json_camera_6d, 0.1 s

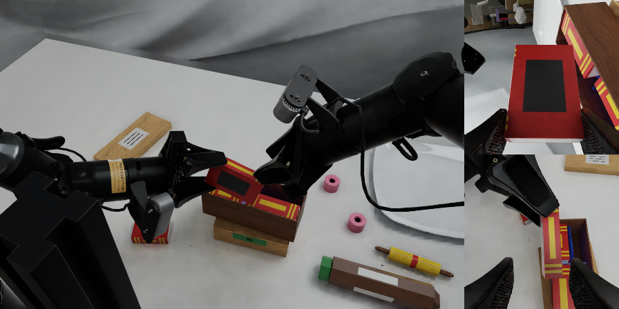R 53 11 536, -66 32 68, 39 -62 68, 43. L -29 27 598, 90 -6 42, -28 66 70, 54. Camera 616, 0 -70 -72
{"right": {"position": [0.053, 0.011, 0.536], "rotation": [-0.637, -0.716, -0.285, 0.394, -0.620, 0.678], "gripper": 0.043}, "left": {"position": [-0.029, 0.027, 0.598], "rotation": [0.319, 0.748, -0.582, -0.282, 0.661, 0.695], "gripper": 0.054}}

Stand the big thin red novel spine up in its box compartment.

{"right": {"position": [0.053, 0.011, 0.536], "rotation": [-0.636, -0.717, -0.286, 0.394, -0.620, 0.679], "gripper": 0.042}, "left": {"position": [-0.020, 0.031, 0.585], "rotation": [0.262, 0.778, -0.571, -0.267, 0.627, 0.732], "gripper": 0.043}}
